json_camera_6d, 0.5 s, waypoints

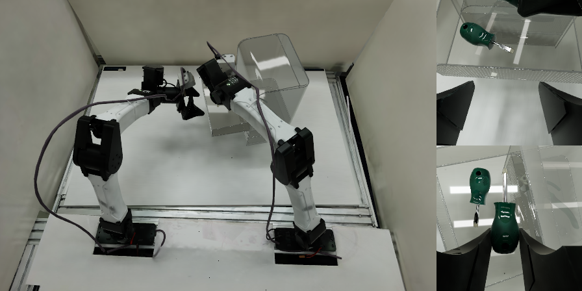R 39 -180 907, 17 -35 92, 98 -1 -19, 34. L -73 -162 941, 92 -5 39, 24 85 -46, 86. Camera 913, -1 -47 -88
{"right": {"position": [0.039, -0.180, 0.907], "rotation": [-0.078, -0.937, -0.342, 0.982, -0.014, -0.187], "gripper": 0.034}, "left": {"position": [-0.073, -0.162, 0.941], "rotation": [0.312, -0.519, -0.796, 0.240, 0.854, -0.462], "gripper": 0.086}}

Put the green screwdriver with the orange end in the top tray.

{"right": {"position": [0.037, -0.188, 0.897], "rotation": [-0.081, -0.924, -0.373, 0.982, -0.009, -0.190], "gripper": 0.016}, "left": {"position": [-0.073, -0.151, 0.943], "rotation": [0.304, -0.519, -0.799, 0.191, 0.855, -0.483], "gripper": 0.088}}
